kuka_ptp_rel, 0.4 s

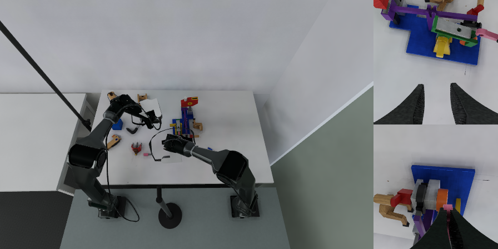R joints 58 110 -77 -30 56 -112, 292 -10 101, 46 -11 -88, -3 99 -14, 8. L joints -13 101 -82 -35 61 75, 374 104 173, 19 -49 -85, -95 -30 -3, 30. Camera -120 -36 980, 50 -1 -87, 0 -100 1

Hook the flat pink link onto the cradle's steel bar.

R: PTP_REL {A1 -0.50, A2 0.42, A3 0.99, A4 -0.45, A5 -2.02, A6 -0.12}
R: GRIP(0.0)
L: GRIP(30.1)
